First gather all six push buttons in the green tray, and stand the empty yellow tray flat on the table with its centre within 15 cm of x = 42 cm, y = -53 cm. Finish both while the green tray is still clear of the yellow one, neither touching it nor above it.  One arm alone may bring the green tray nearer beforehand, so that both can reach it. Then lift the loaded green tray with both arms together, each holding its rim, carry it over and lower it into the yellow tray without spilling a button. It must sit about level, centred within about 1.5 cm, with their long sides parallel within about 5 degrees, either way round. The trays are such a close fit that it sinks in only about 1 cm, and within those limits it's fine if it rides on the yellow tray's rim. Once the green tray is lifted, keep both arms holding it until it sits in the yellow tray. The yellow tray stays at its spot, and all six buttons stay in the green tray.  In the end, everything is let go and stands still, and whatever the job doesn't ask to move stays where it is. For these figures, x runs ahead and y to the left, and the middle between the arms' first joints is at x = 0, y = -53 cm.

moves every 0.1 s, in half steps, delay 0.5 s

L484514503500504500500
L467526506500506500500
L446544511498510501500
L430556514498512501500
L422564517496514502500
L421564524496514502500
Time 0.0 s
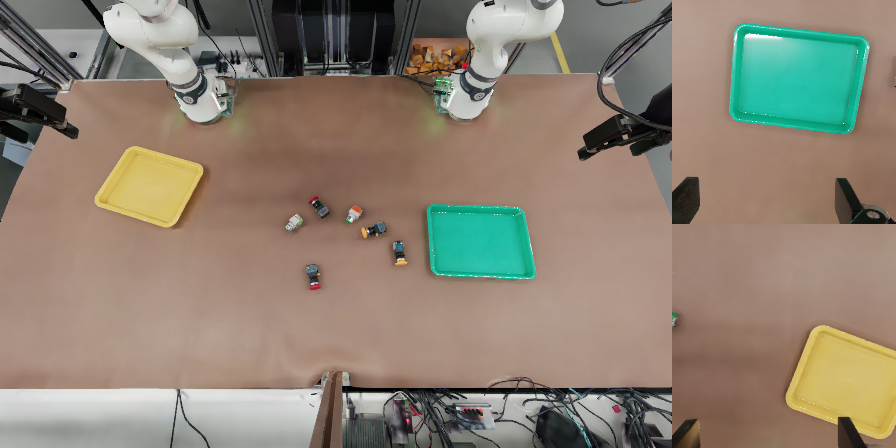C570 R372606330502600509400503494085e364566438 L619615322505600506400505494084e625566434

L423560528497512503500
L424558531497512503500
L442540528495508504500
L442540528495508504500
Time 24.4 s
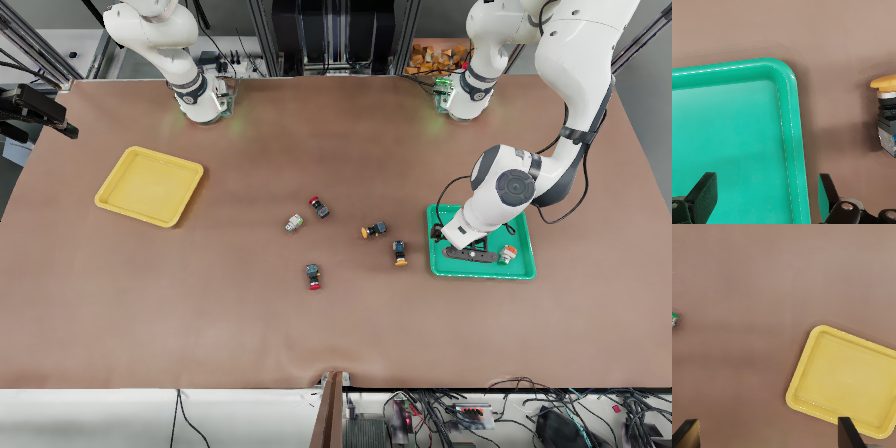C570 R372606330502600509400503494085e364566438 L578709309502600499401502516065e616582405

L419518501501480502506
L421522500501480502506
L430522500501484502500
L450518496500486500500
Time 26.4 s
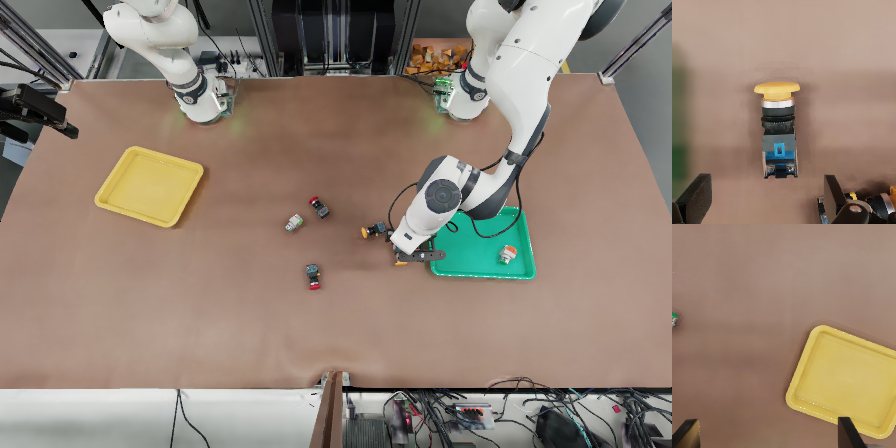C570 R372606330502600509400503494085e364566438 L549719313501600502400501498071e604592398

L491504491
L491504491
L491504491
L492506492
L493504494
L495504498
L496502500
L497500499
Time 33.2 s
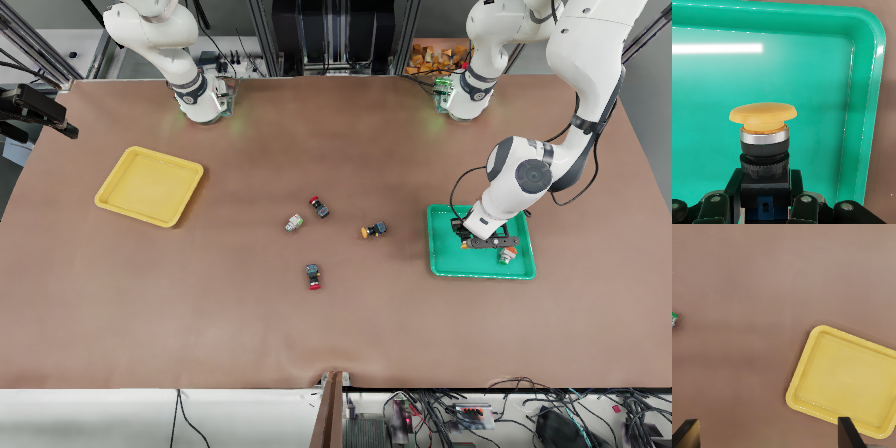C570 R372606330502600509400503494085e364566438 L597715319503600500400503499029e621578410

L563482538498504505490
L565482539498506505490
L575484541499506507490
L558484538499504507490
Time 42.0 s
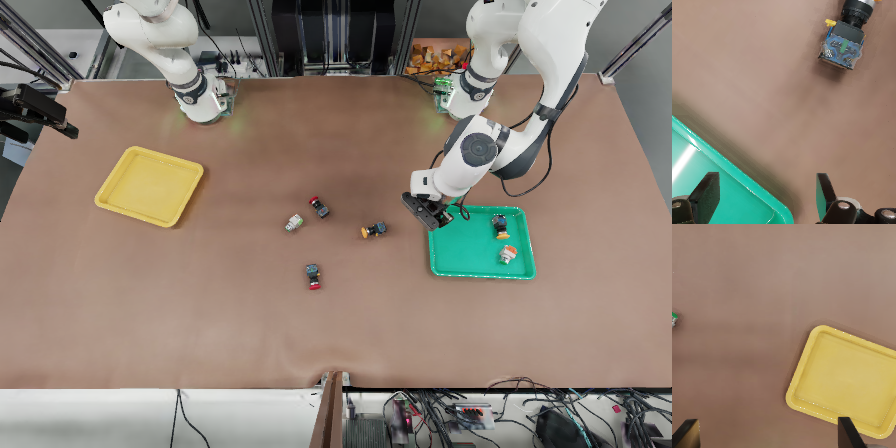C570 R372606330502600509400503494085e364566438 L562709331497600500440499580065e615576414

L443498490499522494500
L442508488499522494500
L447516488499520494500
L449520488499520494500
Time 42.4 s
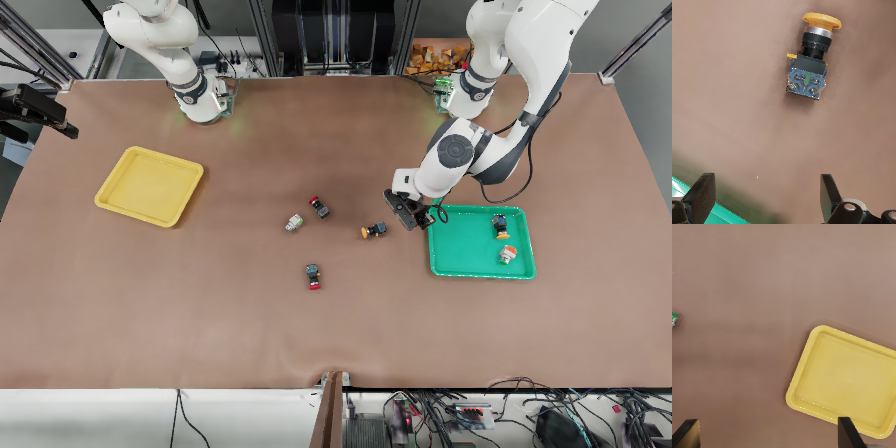C570 R372606330502600509400503494085e364566438 L551709331497600500450499586067e612579411

L453520488499520494500
L467514489499516494500
L482516488499510494500
L494518487499506494500
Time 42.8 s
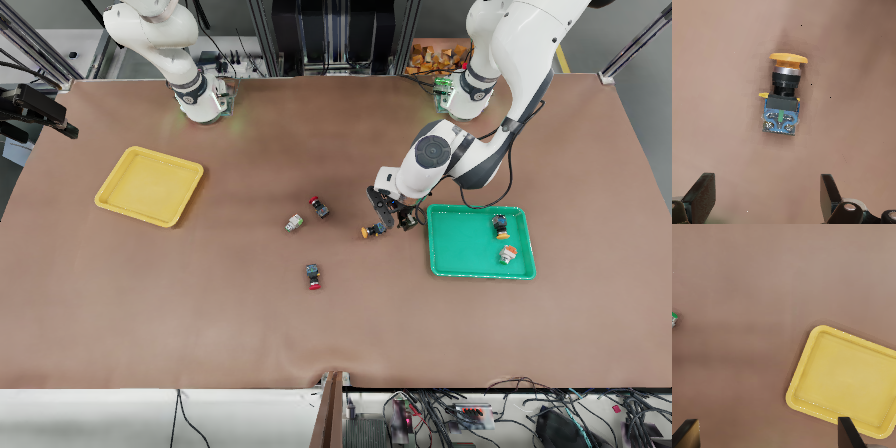C570 R372606330502600509400503494085e364566438 L540710331497600500460499592067e608582407

L501518488499504492500
L504518489497502493500
L504516489497502493500
L501516488497502493500
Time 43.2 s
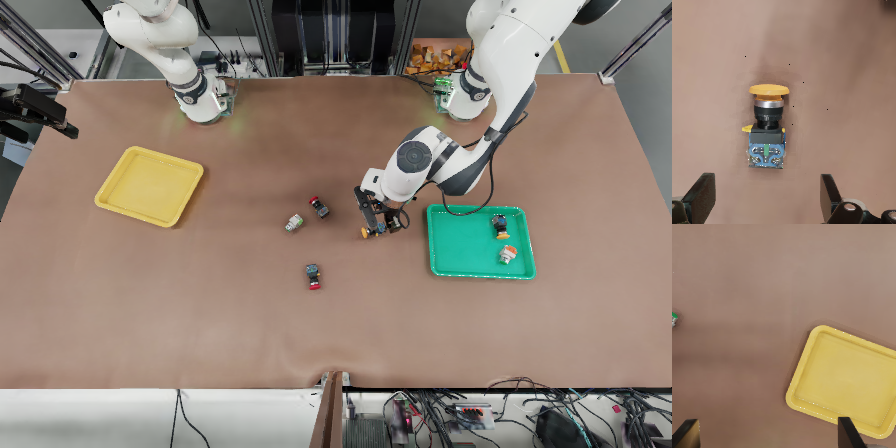C570 R372606330502600509400503494085e364566438 L532713331497600501467498594067e605586404

L501516487495500493500
L502514486495500493500
L504508485495500493500
L504504485494500496500
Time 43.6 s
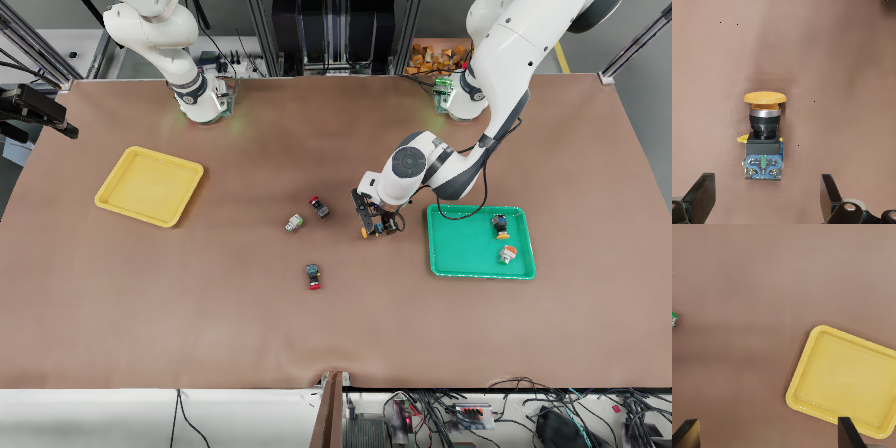C570 R372606330502600509400503494085e364566438 L531716331498600502469497595067e604588402

L506500484494498496500
L506498484494498496500
L506496484493498494500
L506496484494498496500
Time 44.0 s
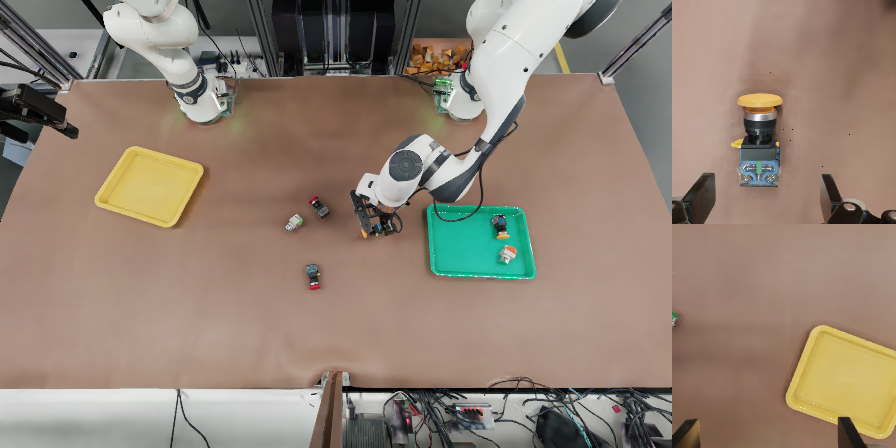C570 R372606330502600509400503494085e364566438 L531719331498600503470497595067e603590401

L506498484494498496500
L507498486494498496500
L505498487494500496500
L505498487494500496500
L505498487494500496500
L505498487494500496500
L505498487494500496500
L505498487496498495500
L502498490
L502500495
hold
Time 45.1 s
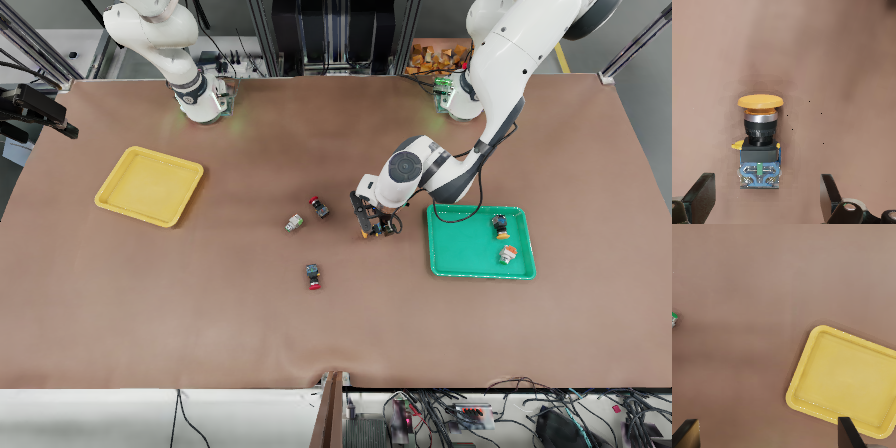C570 R372606330502600509400503494085e364566438 L531719331498600503470497595067e603590400

hold
hold
L502516499
L502530499499502498500
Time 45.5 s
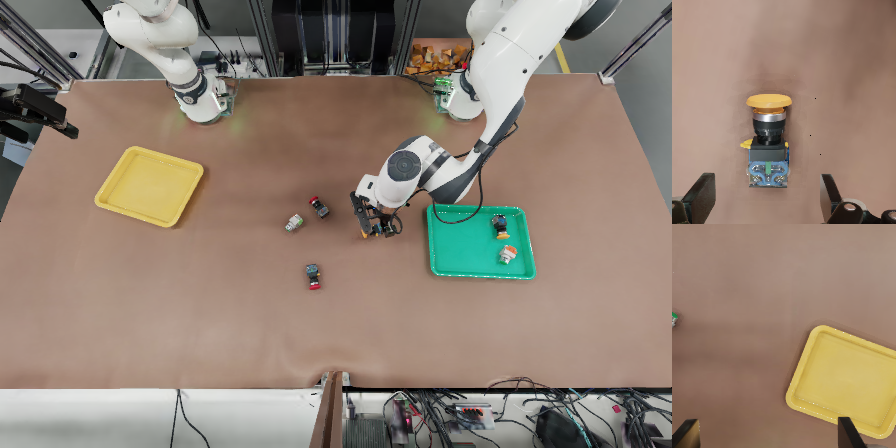C570 R372606330502600509400503494085e364566438 L531719329499600501470499595067e603590400

L502546499
L499554498
L498542496
L496538495
L496532495
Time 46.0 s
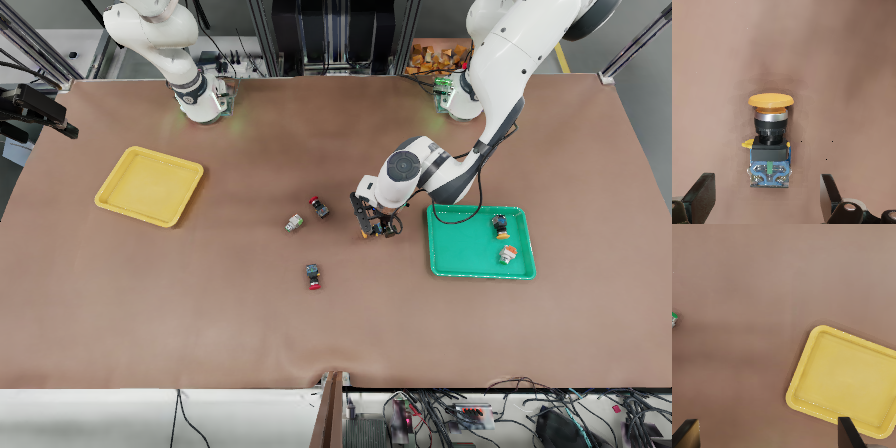C570 R372606330502600509400503494085e364566438 L531720329500600500470500595067e603591400

L496528495
L497522497
L497520497
L497518497
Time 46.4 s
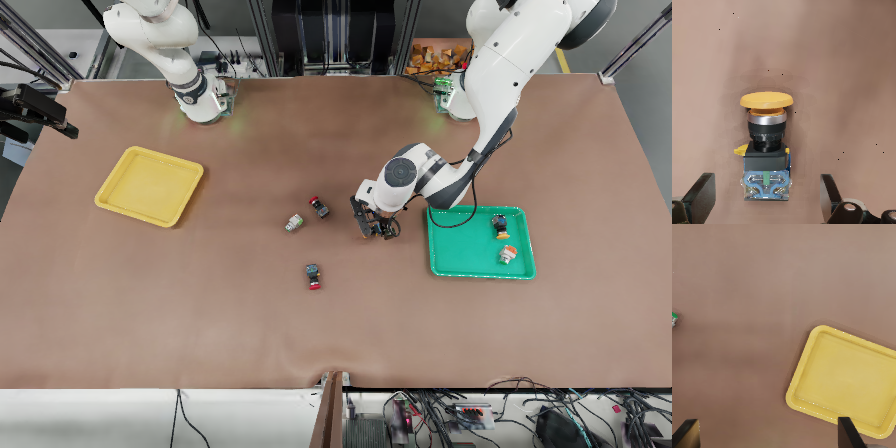C570 R372606330502600509400503494085e364566438 L532727330501600501471499596067e602594397

L498518496
L498518496
L498520496
L497514497
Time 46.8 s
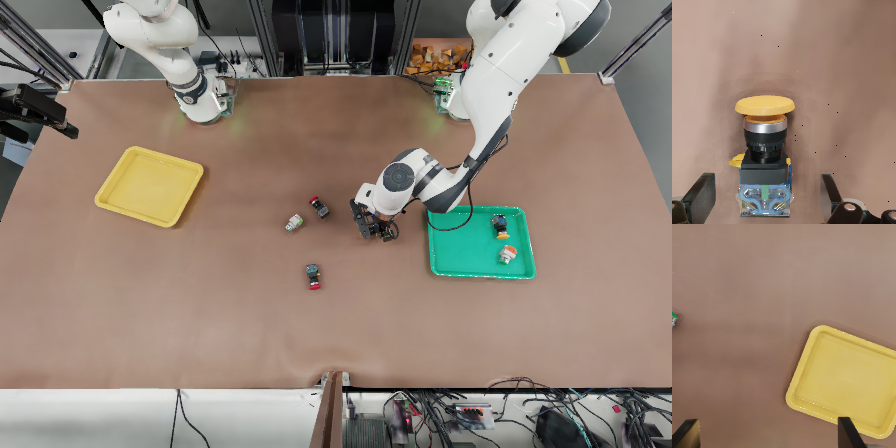C570 R372606330502600509400503494085e364566438 L532731329501600501471499596067e601596396

L497508497
L497502497498498501460
L498500496498498501460
L498498496498500501460
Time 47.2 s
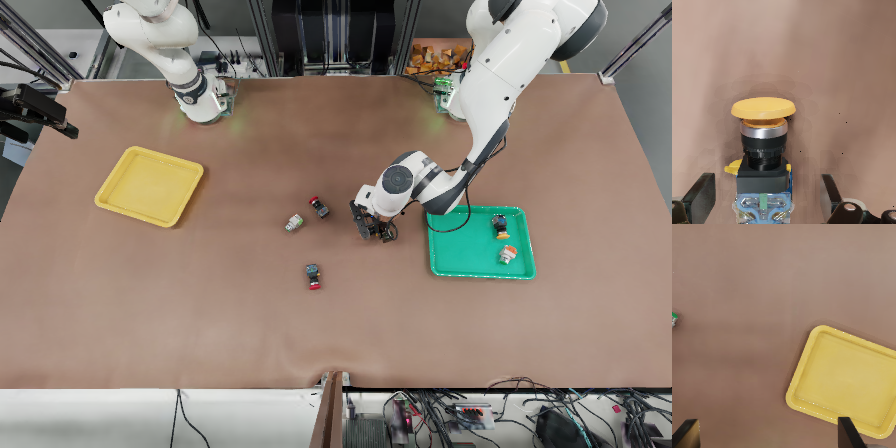C570 R372606330502600509400503494085e364566438 L532734329501600501471499596067e600598395

L499498498500500500460
L500500500500500500463
L500500500500500500463
L500500500500500500463
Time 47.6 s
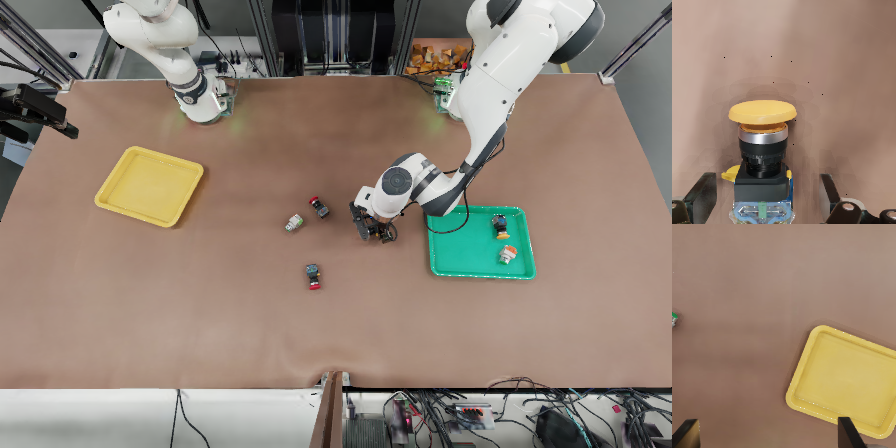C570 R372606330502600509400503494085e364566438 L531736329501600501470500596058e600599394

hold
hold
hold
hold
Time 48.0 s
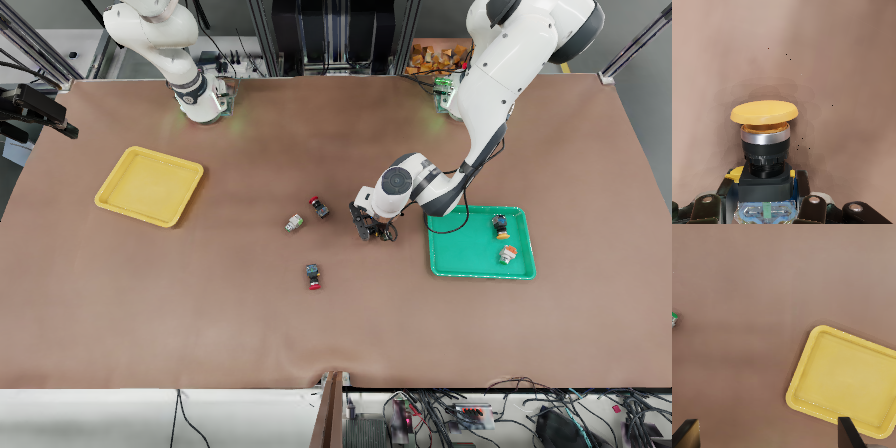C570 R372606330502600509400503494085e364566438 L531736329501600500470500596036e600599394

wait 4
L500478500
L500456500
L504412500500490500490
L513372505500480500490
L555362515502466499490
L596366525504456500490
L623408535507454501490
L633448544509458500490
L630478547509460500490
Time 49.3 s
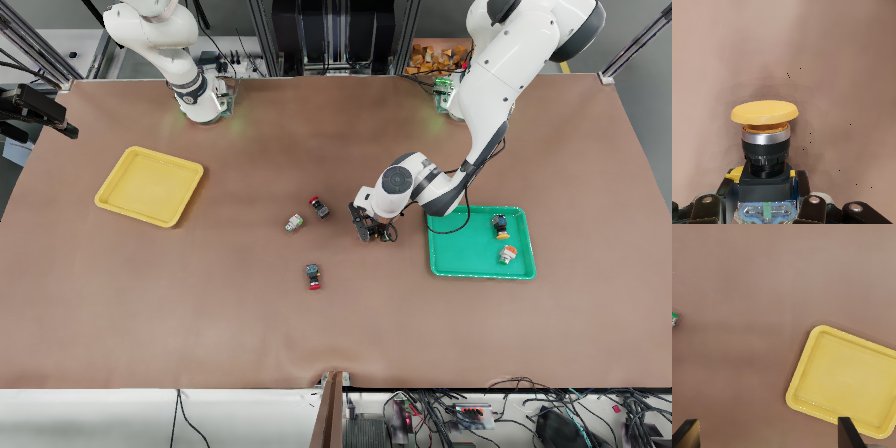C570 R372606330502600509400503494085e364566438 L531732327500600498469501595036e600597396

L595490546508470503490
L583492540504470505490
L583490535502470505490
L594488535502466505490
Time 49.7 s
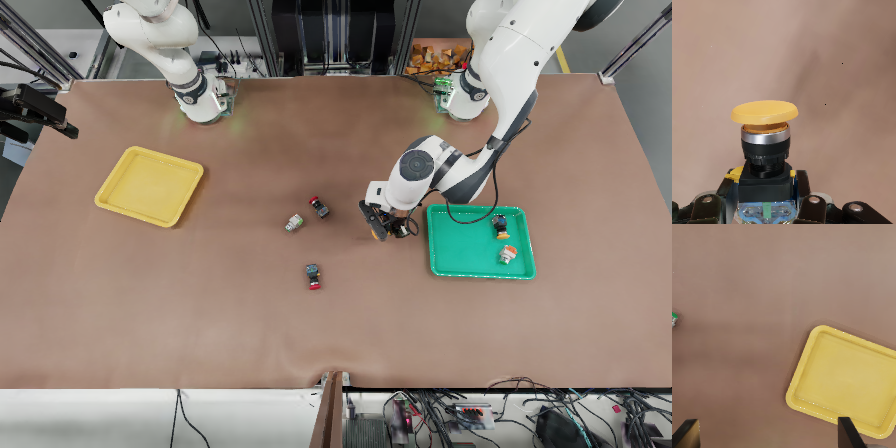C570 R372606330502600509400503494085e364566438 L540715324501600497451503587036e605587402

L580484532502472505490
L586482532502470504490
L589482533502468504490
L595484532502466504490
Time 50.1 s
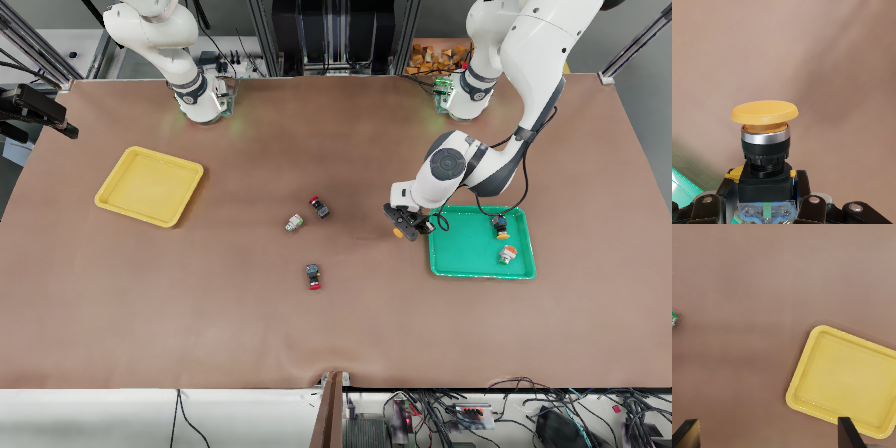C570 R372606330502600509400503494085e364566438 L555715326502600499438502578036e611582406

L578484533500472504490
L582486532500470504490
L584486533500468504490
L593486533501466506490
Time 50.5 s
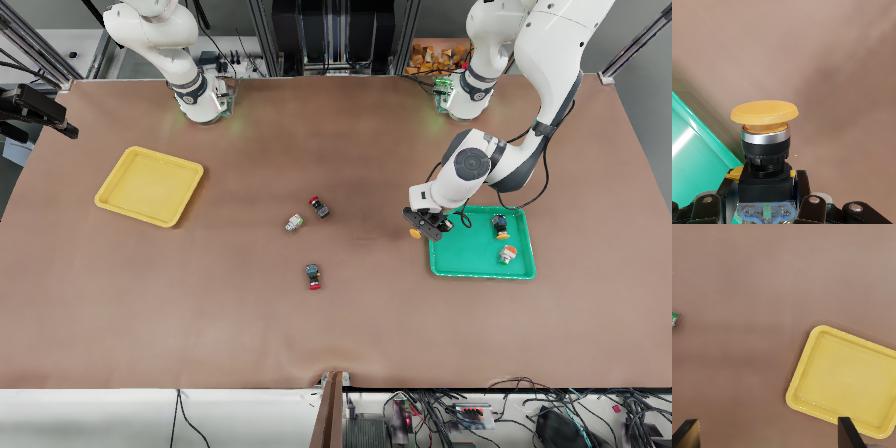C570 R372606330502600509400503494085e364566438 L567715326502600500428502569036e615579409

L577486531501472506490
L580484532500470504490
L582484532500468504490
L588484531500466504490
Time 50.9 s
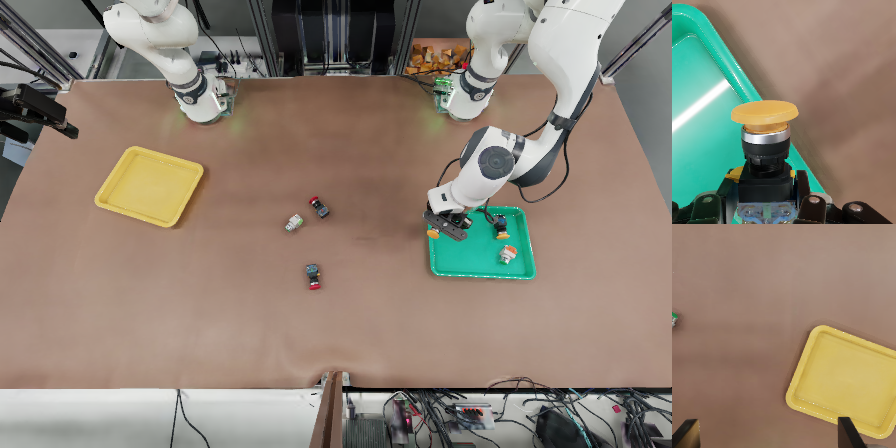C570 R372606330502600509400503494085e364566438 L580715327502600500419502558036e618577412

L573486531500472504490
L573500531500472504490
L573514531500472504490
L577526531501470506490
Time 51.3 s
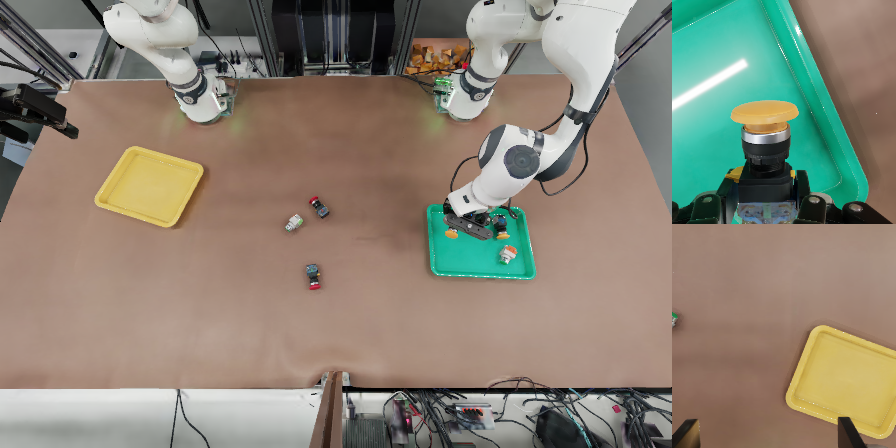C570 R372606330502600509400503494085e364566438 L592715327502600500411502546036e621575414

L559522529501476506490
L537540525501484506490
L515554520501492506490
L502564519501494506490
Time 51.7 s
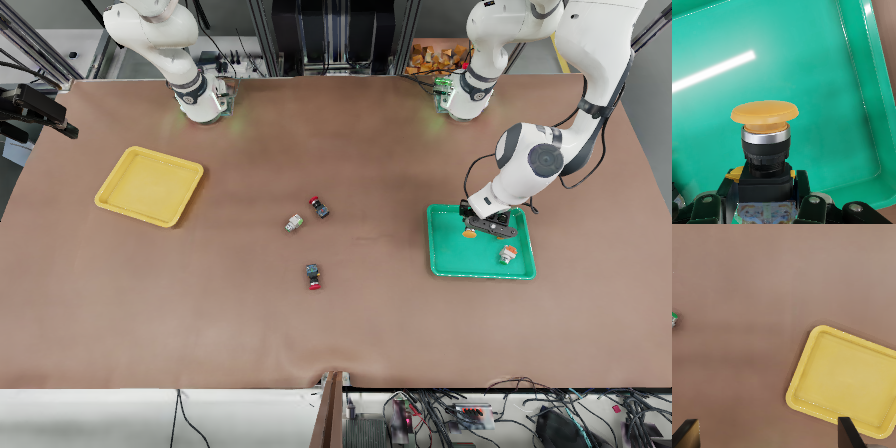C570 R372606330502600509400503494085e364566438 L604715328503600500406502534036e624574416

L501564517502496504490
L505556515
L506536513
L504524509
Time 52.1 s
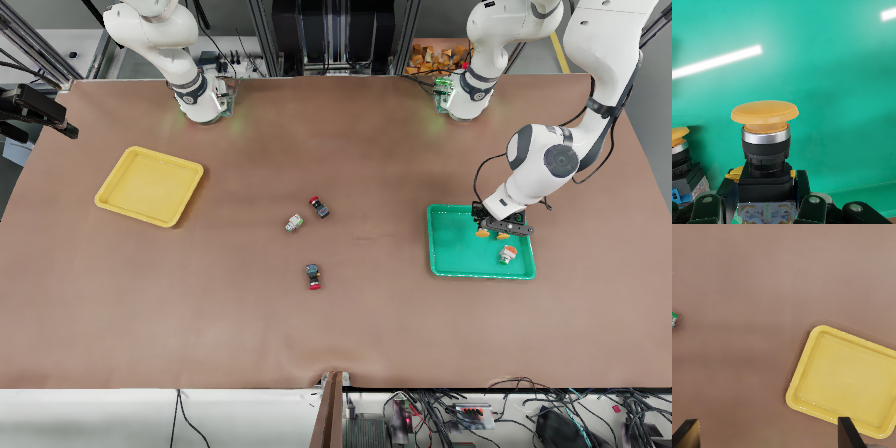C570 R372606330502600509400503494085e364566438 L614719329502600500403502525036e626574415

L502518505
L502516505
L502518505
L502522505
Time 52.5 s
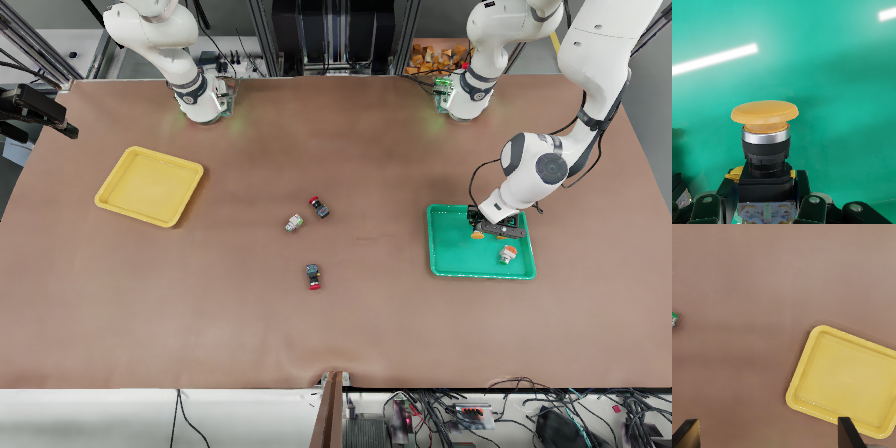C570 R372606330502600509400503494085e364566438 L614728331501600500403501523036e626577410

L502522505
L503520503
L503514503
L503508503
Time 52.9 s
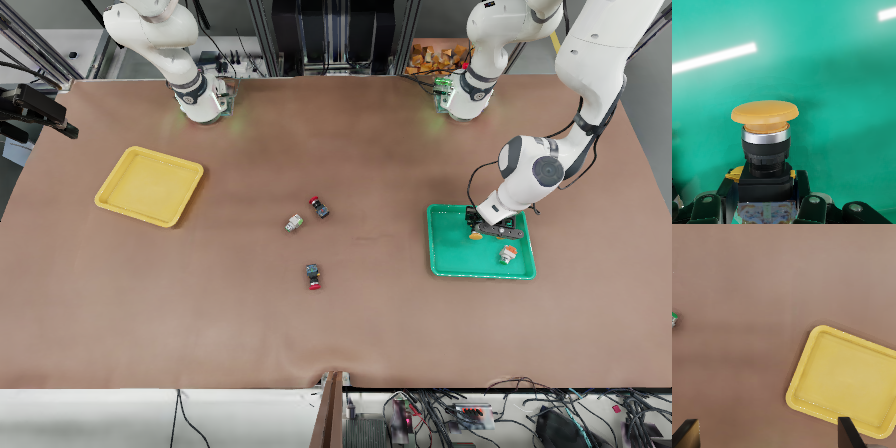C570 R372606330502600509400503494085e364566438 L614731331500600501403500523036e627579408

L503504503
L503502503
L503500503
L503500503
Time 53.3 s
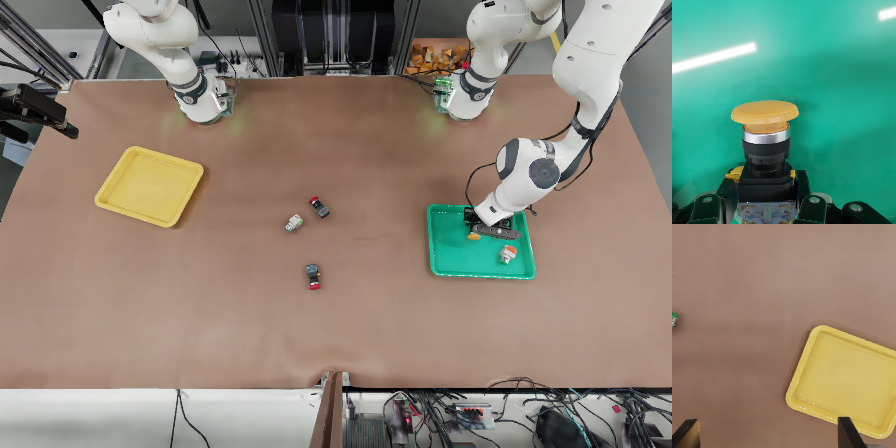C570 R372606330502600509400503494085e364566438 L614734331500600501403500523036e626580406

L503500503
L503500503
L503500503
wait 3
L500500504
L500500504
L500500504
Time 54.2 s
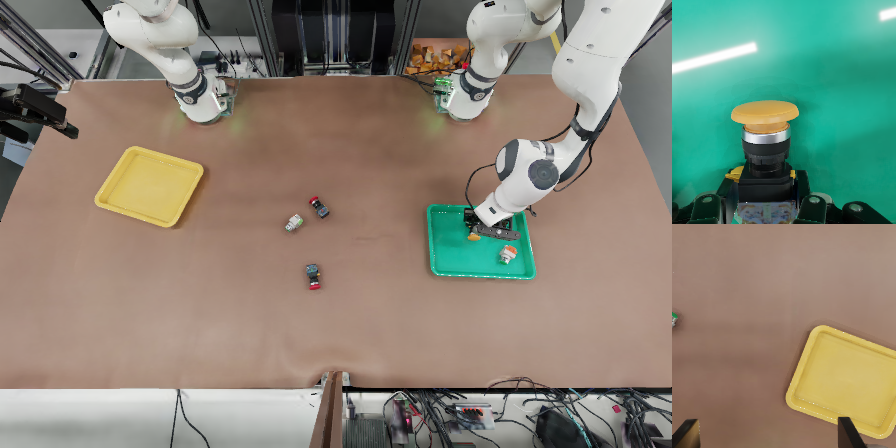C570 R372606330502600509400503494085e364566438 L614734331501600500403500523036e626581405

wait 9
L500498500500500500518
L500498500500500500518
L500498500500500500518
L500498500500500500512
hold
hold
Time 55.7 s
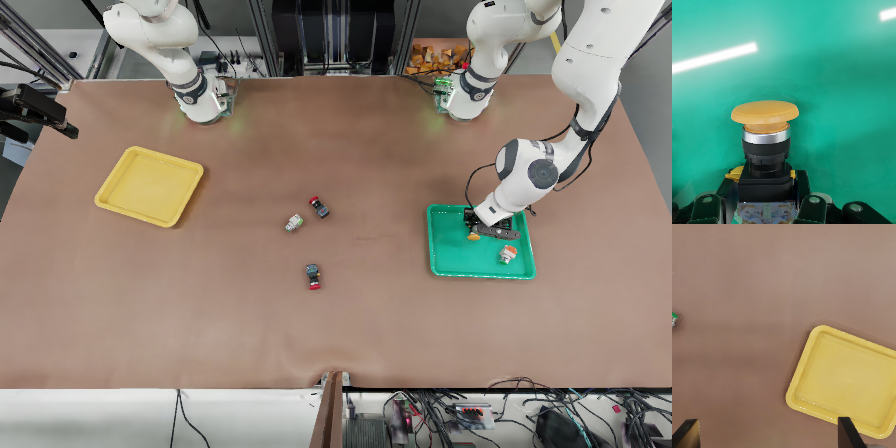C570 R372606330502600509400503494085e364566438 L615735331501600500403500523036e626581405

hold
hold
hold
hold
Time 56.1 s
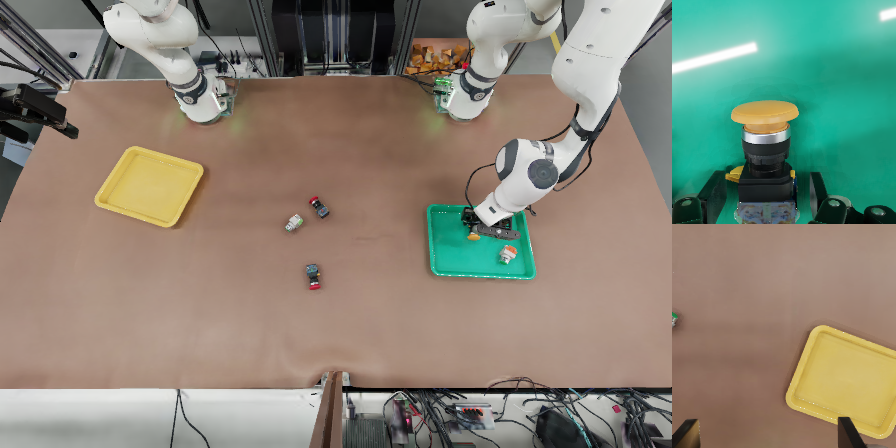C570 R372606330502600509400503494085e364566438 L615735331501600500403500523054e626580406

hold
L500480500
L501460502
L501430502501498502500
L501406506
L502376510503492501500
L502356514503488503500
L532364503504486505500
L560380493504486505500
L580426482505488507500
L586464471505490507500
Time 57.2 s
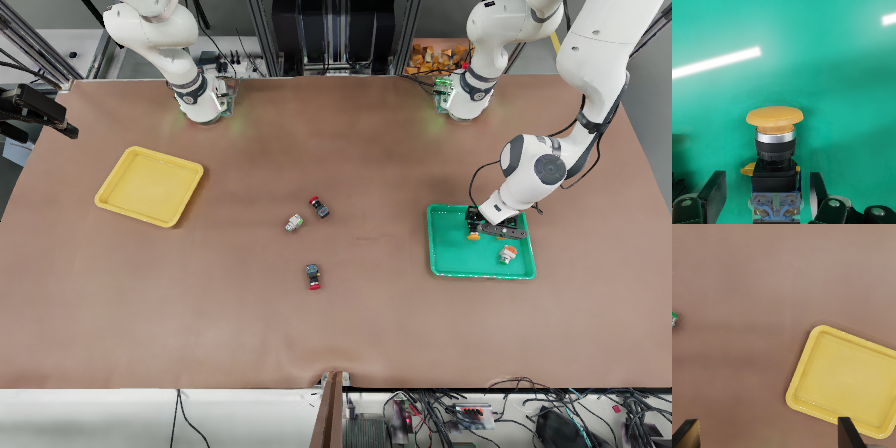C570 R372606330502600509400503494085e364566438 L615727329502600499403502522054e626577411

L584492463506492508500
L552506468507496510500
L547510464507496510500
L551512458507496510500
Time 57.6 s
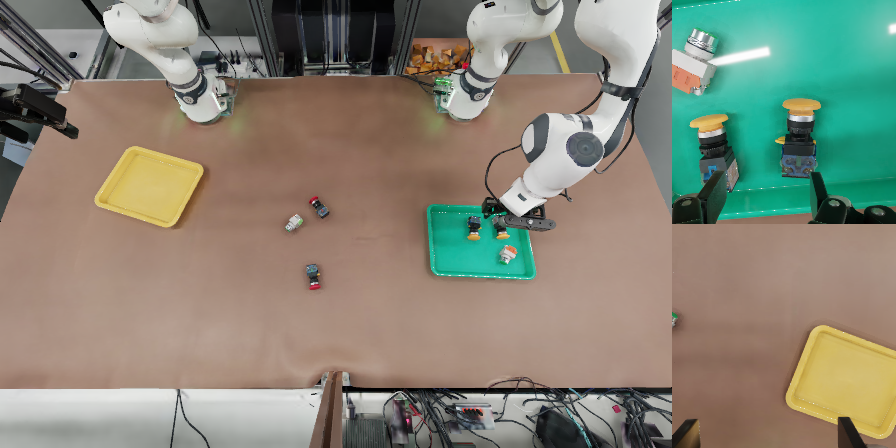C570 R372606330502600509400503494085e364566438 L621707328504600498401504516054e627570422

L564510452505496511500
L548510459505498511500
L550520460505498511495
L544528461506498508495
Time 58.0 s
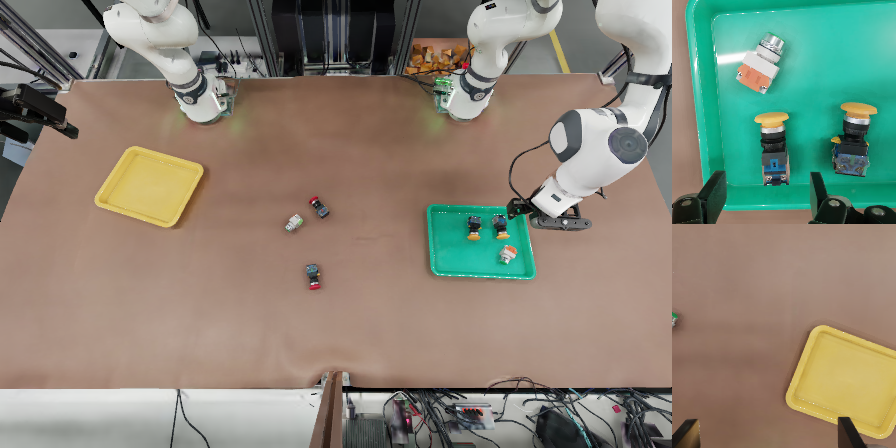C570 R372606330502600509400503494085e364566438 L635703325504600498401505510054e630570424

L542532462506498508500
L538532463506498508500
L526528469504500509500
L515530474504502509500
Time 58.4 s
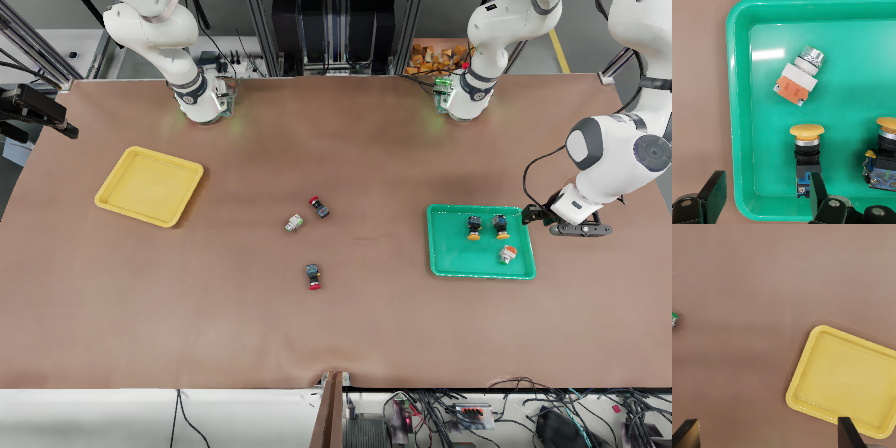C570 R372606330502600509400503494085e364566438 L645703321504600498400504507054e632572420

L505532481504504509500
L501532482504504509500
L498532481502504510500
L500532480502502510500
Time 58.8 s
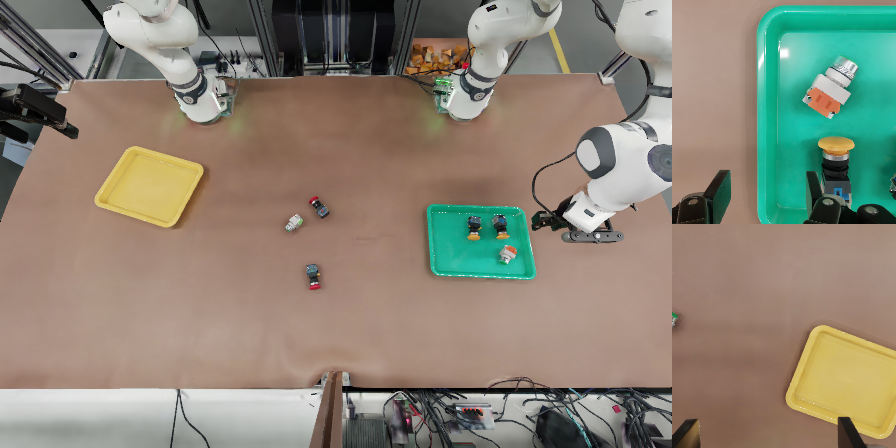C570 R372606330502600509400503494085e364566438 L652706317504600498400504504049e634574416

L502532479500502509500
L501532478500502509500
L499530478500502509500
L497524479500504509500
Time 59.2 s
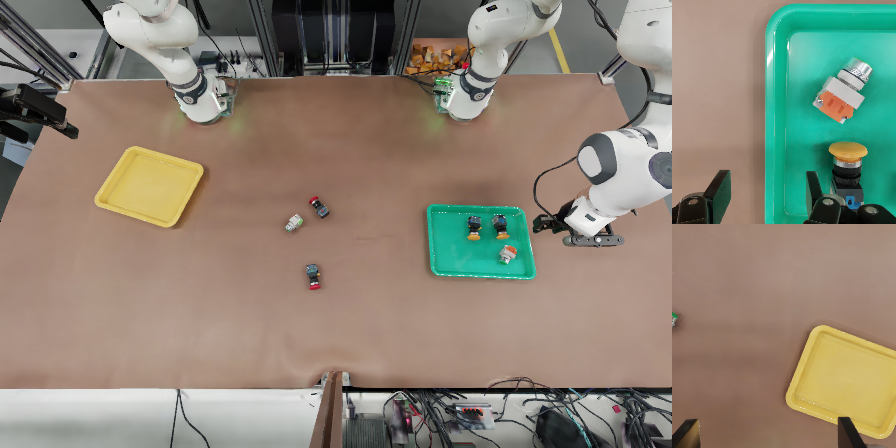C570 R372606330502600509400503494085e364566438 L654709317504600500400504504049e636576414

L497518479500504509500
L497514479500504509500
L497512479500502509500
L496512482500502509500
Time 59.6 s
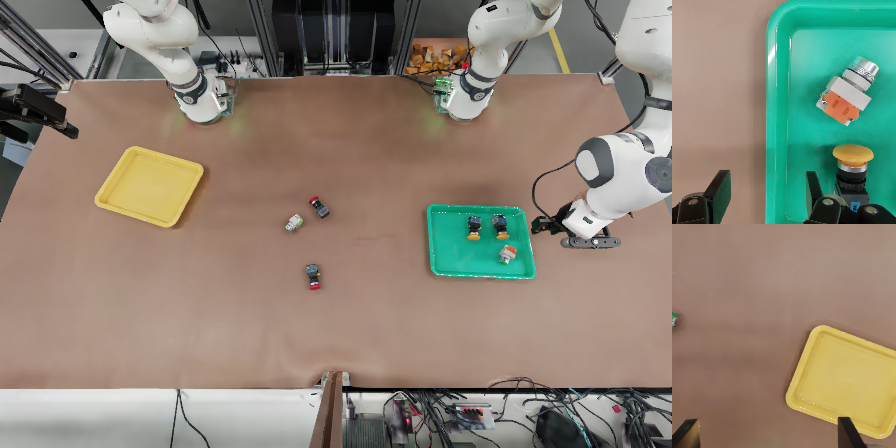C570 R372606330502600509400503494085e364566438 L655712317504600500400504504049e636577412

L496512482500502509500
L495512483500502509500
L495512483500502509500
L495512483500502509500
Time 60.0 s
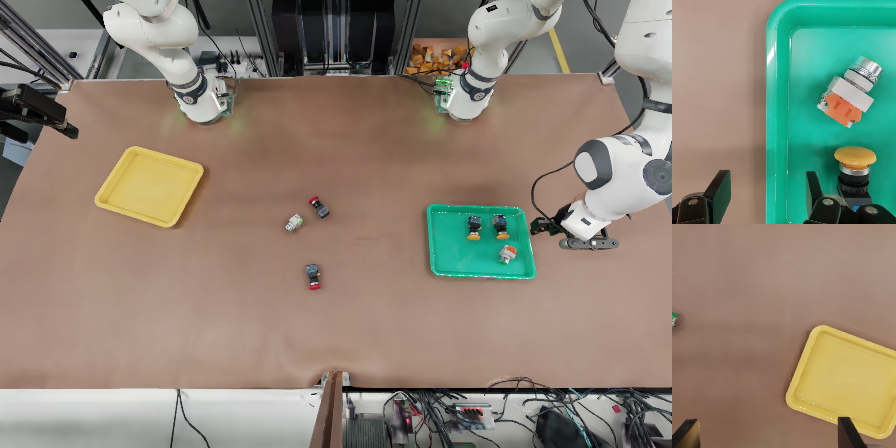C570 R372606330502600509400503494085e364566438 L655713316504600500400504504049e636578411

L495512483500502509500
L495512483500502509500
L497512484501502506500
L497510488
L497506493
L495502498
L494498501
L494496501
L494496501
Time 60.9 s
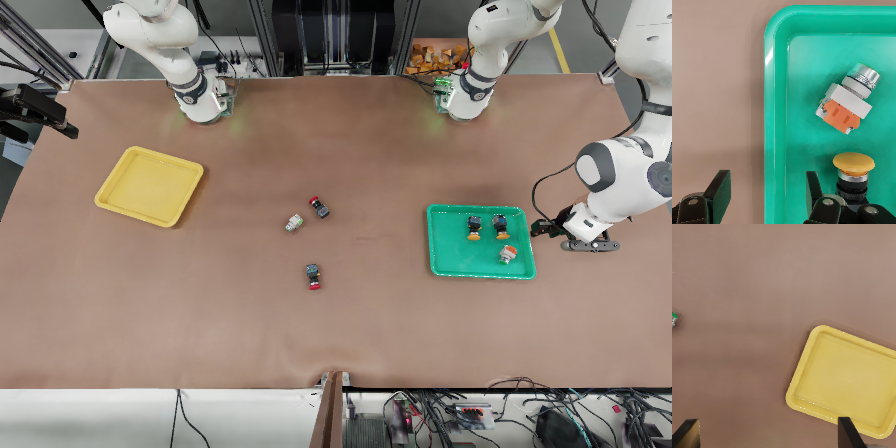C570 R372606330502600509400503494085e364566438 L655714315501600500400501505049e637579409

L494496501
L494498501
L495498502
L495498502
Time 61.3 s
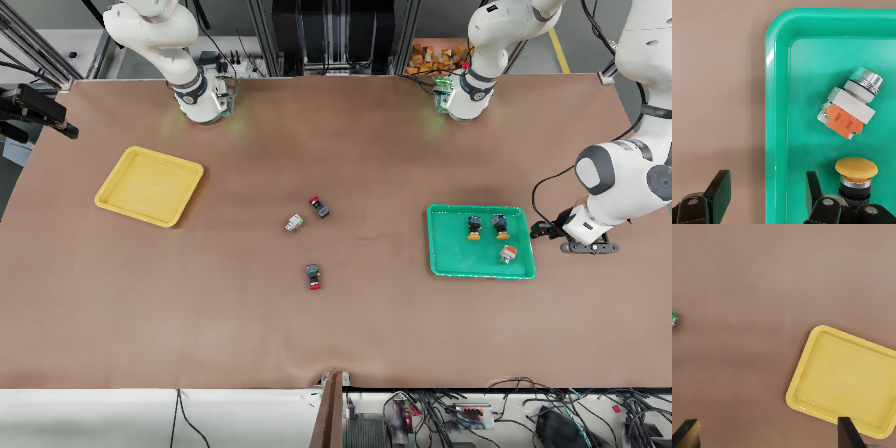C570 R372606330502600509400503494085e364566438 L655715314501600500400501505049e637579409

L495498502
L495498502
L495498502
L496512502
L498526501
L500542500501502502494
L501554497501502502494
L501560493498500501495
L502562490
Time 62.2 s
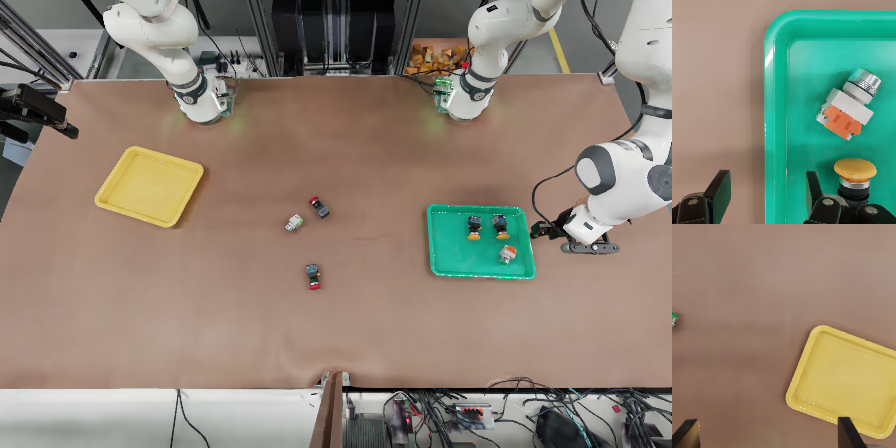C570 R372606330502600509400503494085e364566438 L655715314501600500400501505049e637580408

L502544490
L502538490
L502532490
L503528492
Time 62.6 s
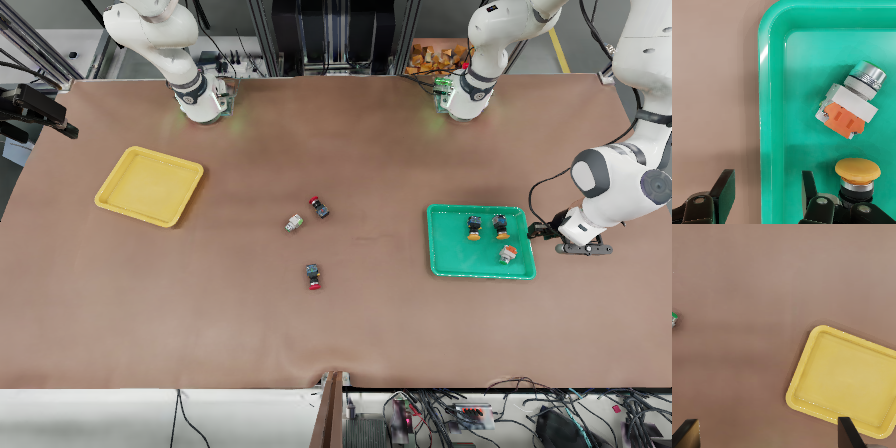C570 R372606330502600509400503494085e364566438 L655720315500600502400500506043e638581406

L503524492
L502522495
L502520495
L502522495
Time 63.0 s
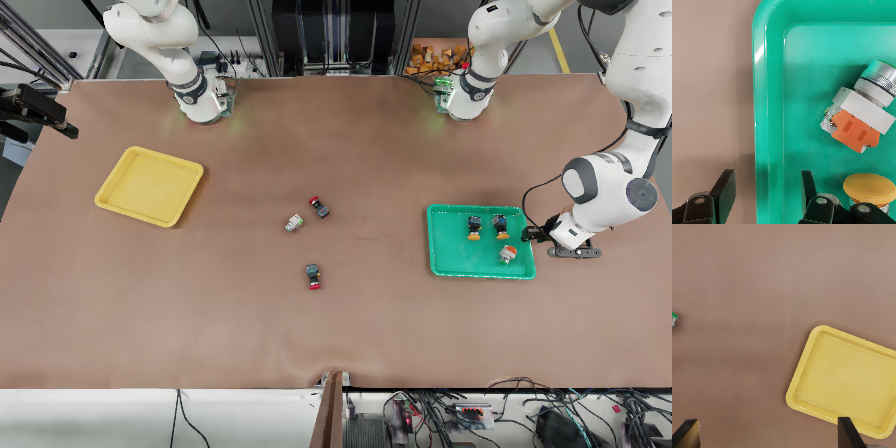C570 R372606330502600509400503494085e364566438 L655727315500600502400500506043e639585402

L504522494
L504522494
L504516494
L504510494
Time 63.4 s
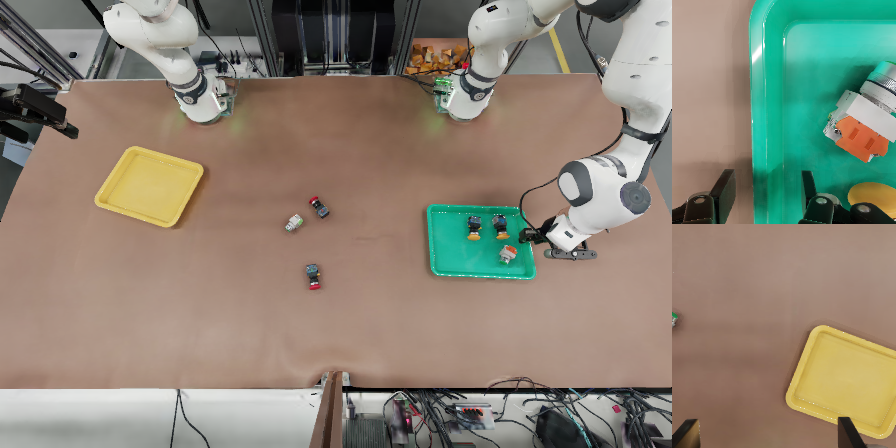C570 R372606330502600509400503494085e364566438 L655730314500600502400500505043e639587400

L504504494
L504502494
L503502497
hold
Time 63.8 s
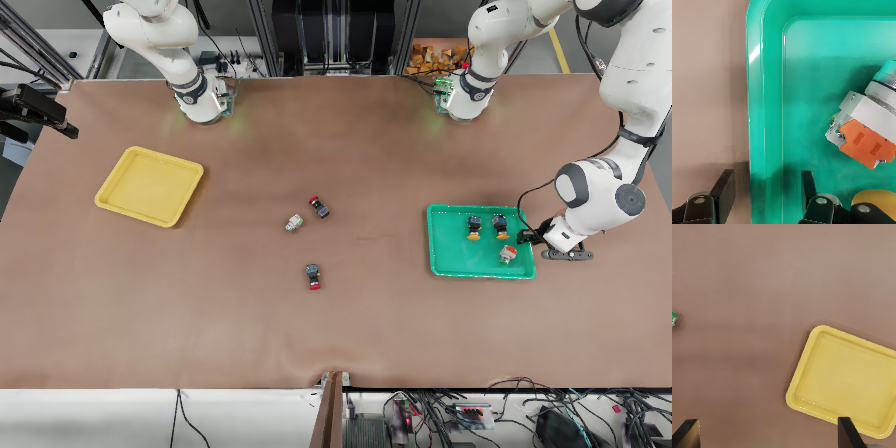C570 R372606330502600509400503494085e364566438 L655733315500600502400499505043e640588399

hold
hold
L500502500500500500460
L500502500500500500460
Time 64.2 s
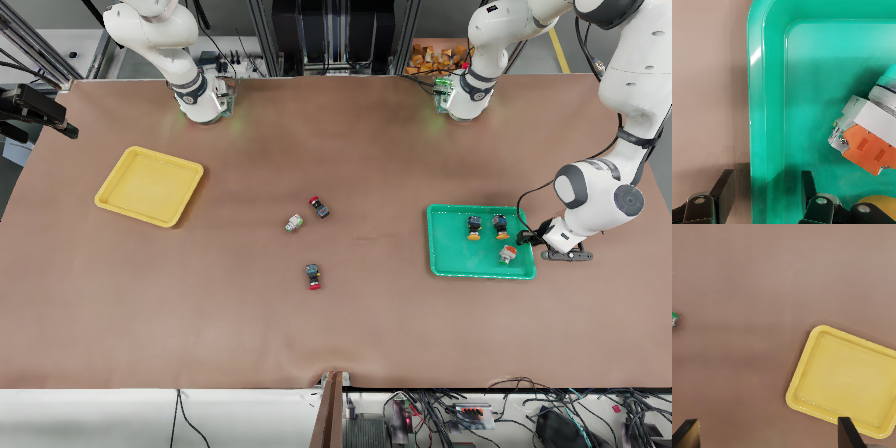C570 R372606330502600509400503494085e364566438 L655734314500600501400500505043e640589399

L500502500500500500460
L500500500500500500474
L500500500500500500483
L500500500500500500483
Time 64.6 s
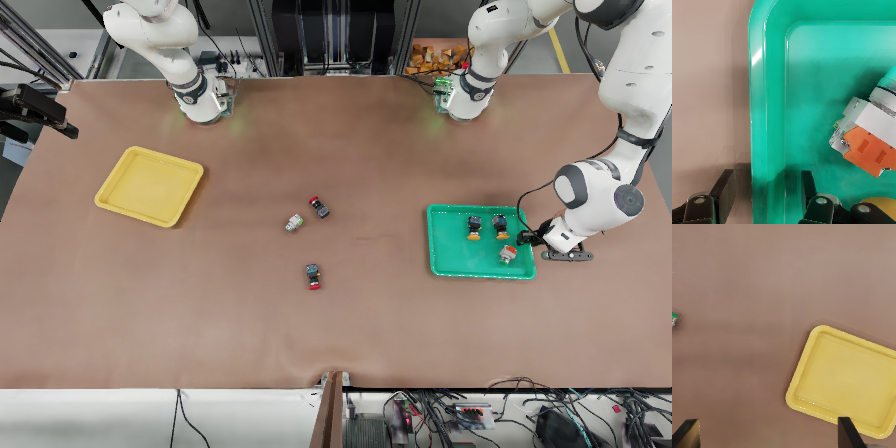C570 R372606330502600509400503494085e364566438 L655734314500600500400500505043e640589399

L500500500500500500483
hold
hold
hold
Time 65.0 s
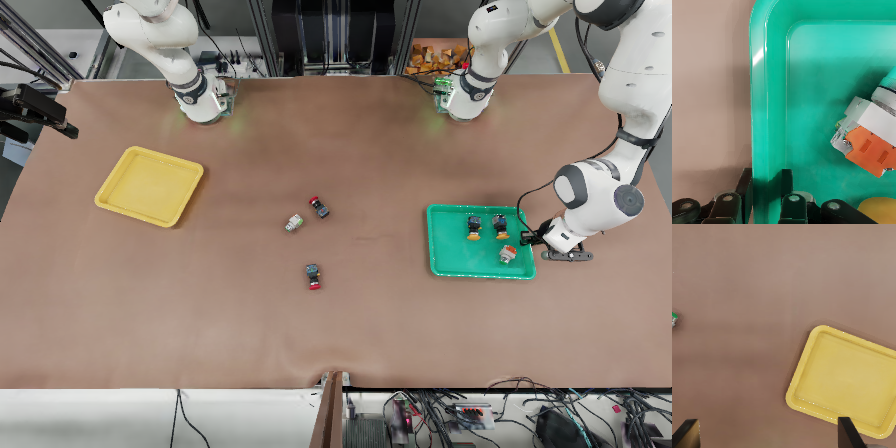C570 R372606330502600509400503494085e364566438 L655734314500600501400500505017e640589399

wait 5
L499486503
L497470503
L477466517499502498490
L455460533499504498490
L432462550499506498490
L416466568501508497490
L432474563501506497490
L430478570501506497490
L429482573501506497490
L447484563500506496490
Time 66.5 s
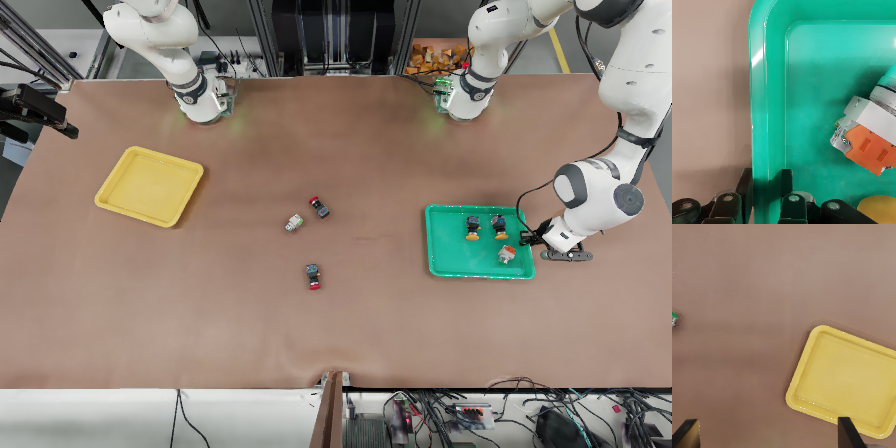C570 R372606330502600509400503494085e364566438 L653733314499600500400499506017e639588399

L439484569500506496490
L431484572500508496490
L445484564500506496490
L439482569502508495490
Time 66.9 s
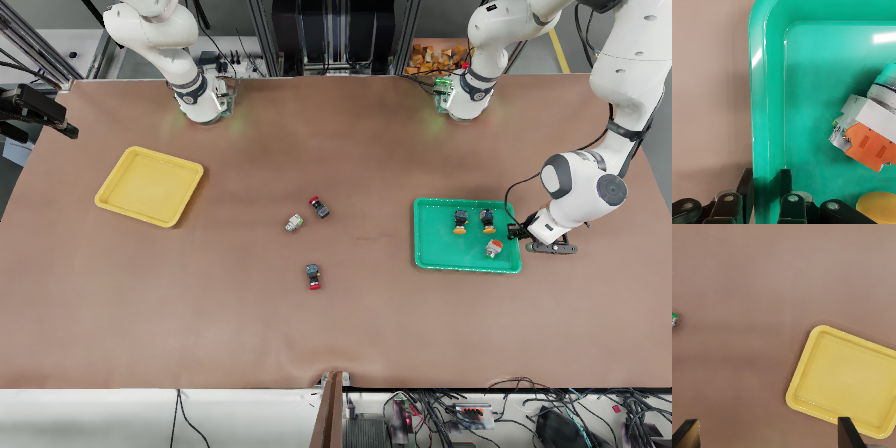C570 R372606330502600509400503494085e364566438 L643731319498600500400498509016e636584403

L436482572502508495490
L449482562500508496490
L442482567499508494490
L437484571499510494490
